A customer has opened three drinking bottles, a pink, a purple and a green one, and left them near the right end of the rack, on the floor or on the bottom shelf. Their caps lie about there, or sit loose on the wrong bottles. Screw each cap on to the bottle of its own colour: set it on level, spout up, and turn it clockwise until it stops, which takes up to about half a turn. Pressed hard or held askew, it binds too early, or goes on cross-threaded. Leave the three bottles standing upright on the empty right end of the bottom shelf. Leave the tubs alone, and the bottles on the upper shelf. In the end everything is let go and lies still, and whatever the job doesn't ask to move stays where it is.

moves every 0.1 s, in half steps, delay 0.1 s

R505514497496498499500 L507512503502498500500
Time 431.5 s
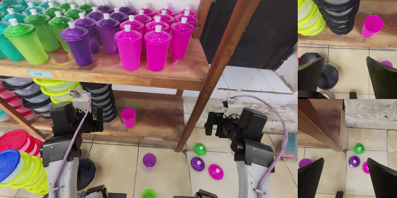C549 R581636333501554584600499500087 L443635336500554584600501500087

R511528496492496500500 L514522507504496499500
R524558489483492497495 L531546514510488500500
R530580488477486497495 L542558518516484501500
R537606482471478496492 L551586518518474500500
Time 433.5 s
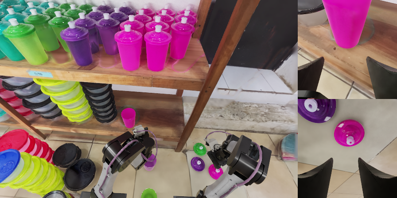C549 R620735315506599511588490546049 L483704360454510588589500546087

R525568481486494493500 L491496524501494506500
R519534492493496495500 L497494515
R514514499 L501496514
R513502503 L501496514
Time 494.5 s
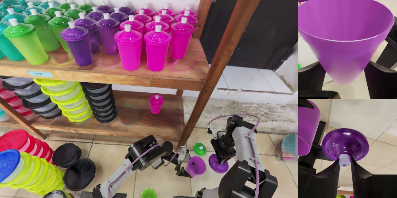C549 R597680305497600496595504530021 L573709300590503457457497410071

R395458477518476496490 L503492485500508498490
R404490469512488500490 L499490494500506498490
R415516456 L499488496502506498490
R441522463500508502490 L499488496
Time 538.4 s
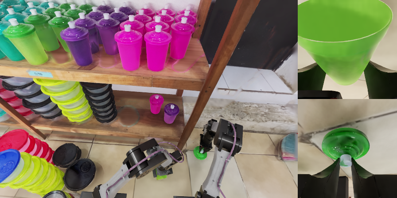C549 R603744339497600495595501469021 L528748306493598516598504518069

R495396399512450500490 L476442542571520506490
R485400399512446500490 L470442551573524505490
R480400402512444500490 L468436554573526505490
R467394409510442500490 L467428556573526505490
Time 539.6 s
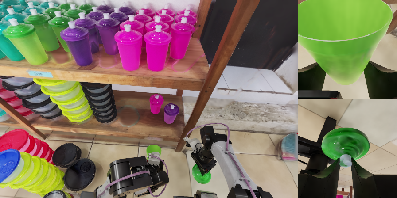C549 R573688297498600493583505555021 L516718321515532593599493486069

R373402549511464504490 L464430493544484513490
R364422555505464503490 L466458495530484518490
R359440558501462504490 L470474494522488518490
R356462564496462503490 L480486494513492514490
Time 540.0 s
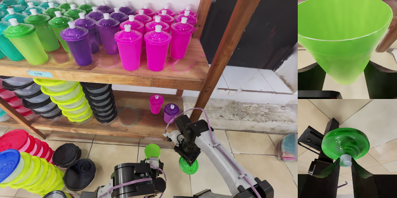C549 R552675305501600494564504577021 L514709321509514599600496492069

R356476566494460501490 L485494495507494513490
R360492566494464501490 L493494495504496507490
R367498560495468503490 L497494495
R385500548499478504490 L501494496
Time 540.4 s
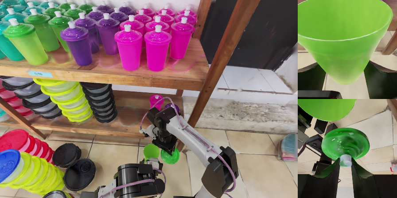C549 R530674316507599489546507589021 L511709321506512599600501494069

R399502537499484506490 L503494495
R425500522502492508490 L503494495
R442500516502498508490 L504496497
R463496508502500508490 L502496500
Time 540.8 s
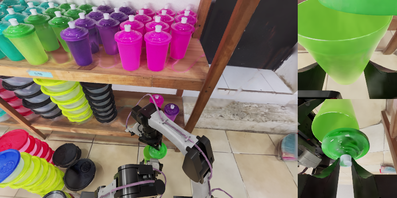C549 R518676320508599489539507592021 L511709320506511599600502494069

R475494505502502508490 L502496500
R480492502502502508490 L502496500
R480492502502502508490 L504496499
R480492502502502508490 L504496499
R480492502502502508490 L502496502
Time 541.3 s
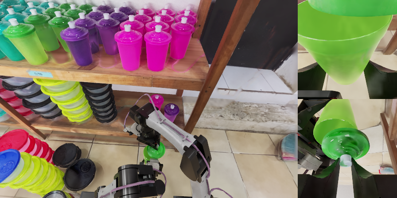C549 R517676321508599489539507592021 L511708320506511599600503494069

R484494501499502506490 L502496502
R490498502
R496500501
hold
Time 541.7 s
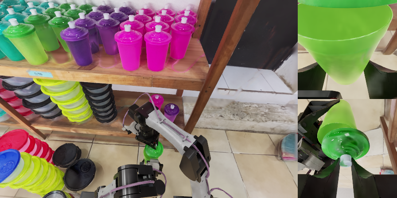C549 R515675321505599489539508592021 L512708320506511599600502494069

hold
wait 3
R500502498491500508490
R497504496483502516490
R497512495480502521490
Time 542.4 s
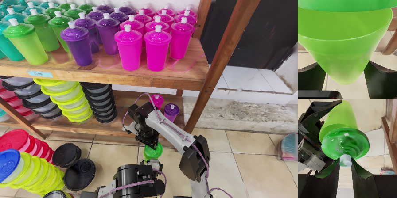C549 R514676320502599486540512591021 L512708320506511599600502494069

R500520498480500521490
R496520491484498513490
R494518483489496508490
R492516479494496501490
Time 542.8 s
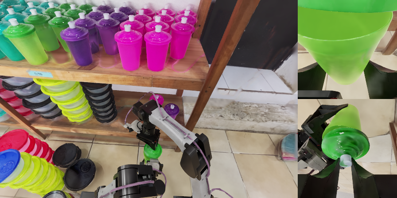C549 R513677320494598479541522589021 L512708320506511599600502494069

R492512479
R494510481500496498490
R494512483506496491490
R496512482513498485490
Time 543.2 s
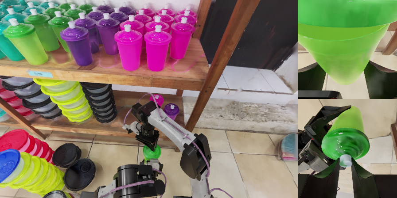C549 R513677319495598479539521589021 L512708320506511599600502494069

R497514484517498482490
R500514488517498484490
R502512489510498490490
R504508491505500497490
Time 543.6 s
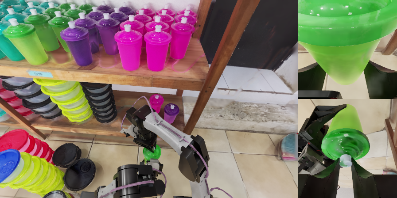C549 R512679318505599488539509591021 L512708320506511599600501494069

R504510491
R504508491
R502508491
R502508491
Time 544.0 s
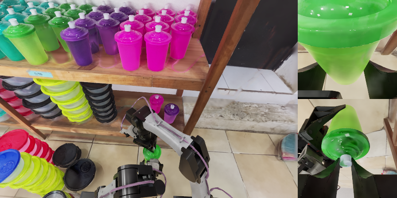C549 R512679318505599488540509591021 L512708320506511599600500494069

R502508491
R502508491
R502508491
R502508491
R507506493502490502490
R509504494505480503490
R509506494503452505490
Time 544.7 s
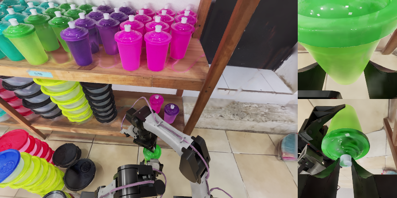C549 R513679318505599489540508591021 L512708320506511599600502493069

R507508494503424505490
R507508494504402507490
R507508496504390507490
R505508497501392506490 L504502499
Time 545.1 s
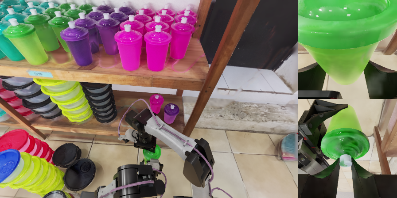C549 R513679319503600493505507600021 L511708320505511599600504494069

R505508497499398504490 L504502499
R505508495498426502490
R503506495500452502490
R503506495500470502490
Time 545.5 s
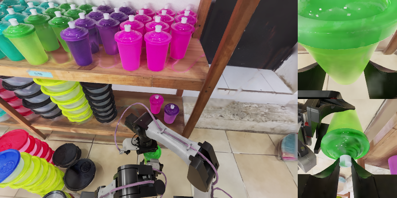C549 R513679319503600493470507595021 L511708320506511599600504494069

R503506493500480500490
R503506493500484500490
R503506493500486500490
R503506495500488500490
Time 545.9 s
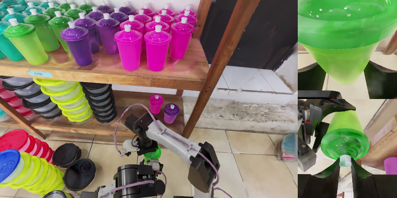C549 R513679319503600493467507594020 L511708320506511599600503494069

R503506495500488500490
R503506495500490500490
R503506495498492498490
R501504496498494498490
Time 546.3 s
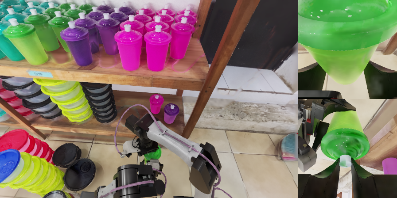C549 R513679319502600494464506593020 L512708320506511599600502494068

R501504496
R501504496
R502498498495498503509
R500492498489498508500
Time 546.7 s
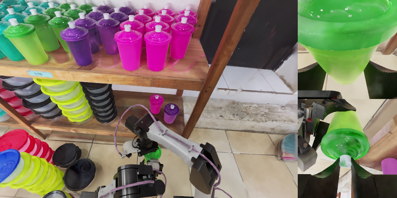C549 R513679319502600494462506592021 L512708320506511599600502494068

R500492498490496510490
R496494499492496510490
R495494497494476509490
R495494497494452511490
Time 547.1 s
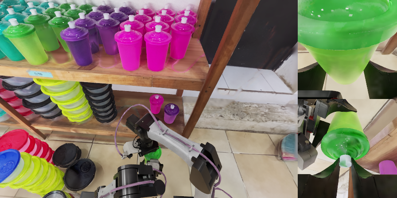C549 R513680319501600492457507590021 L512708320506511599600501493068

R495496497494432511490
R497498495496422511490
R497500495496418511490
R499502494496418511490
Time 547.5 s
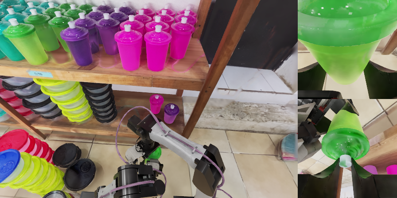C549 R513679320500600492430506571021 L512708320506511599600501493068

R499504494496418509490
R499500494496422511490
R499498494496448509490
R498498492495472507490
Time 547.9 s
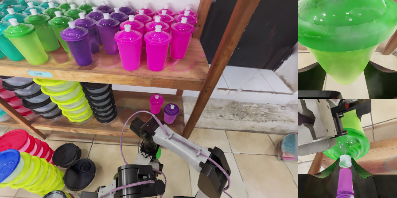C549 R512680320501600492405503530021 L512708320506511599600501494068

R500498492495492505490
R503498493495500503490
R503498493495506503490
R503498493495508503490
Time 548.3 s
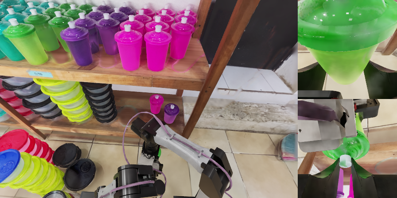C549 R511680320501600492403503524021 L512708320506511599600501494068

R502498491495508503490
R500498492495508503490
R500498492496506503490
R501498494496506503490
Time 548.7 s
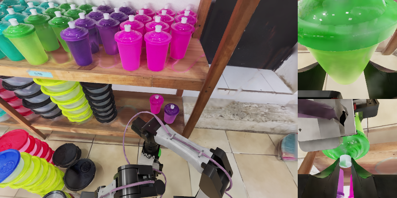C549 R512680320500600491403502525021 L512708320506511599600502494068

R501498494
R501500496
R501500496
hold
